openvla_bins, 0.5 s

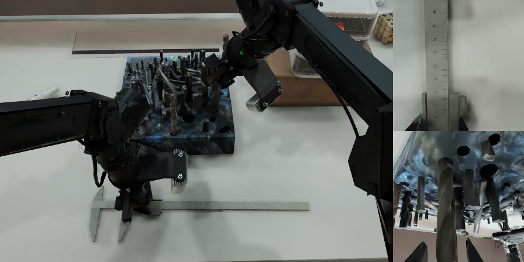R 40 -107 843, -43 27 86, -68 54 -50, 33. L -91 132 822, 29 64 71, 0 74 -67, 29. Camera 718, 1 -66 -75

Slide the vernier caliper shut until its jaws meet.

152 156 104 111 149 113 100 128 128 128 128 128 128 53
